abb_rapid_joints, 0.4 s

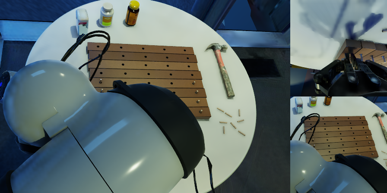R joints 51 34 -18 -121 -40 129 142, 494 146 41, 19 -68 -71, 96 26 0, 13. Camera 105 192 850, 48 -22 -85, -6 -98 21
MoveAbsJ [50.7,33.7,-18.1,-121.5,-40.0,129.1,141.6], vmax, fine, tool0;
g_MoveTo 13.2;

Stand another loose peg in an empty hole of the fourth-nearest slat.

MoveAbsJ [50.7,31.0,-18.2,-122.3,-39.7,127.7,140.3], vmax, fine, tool0;
g_MoveTo 17.9;
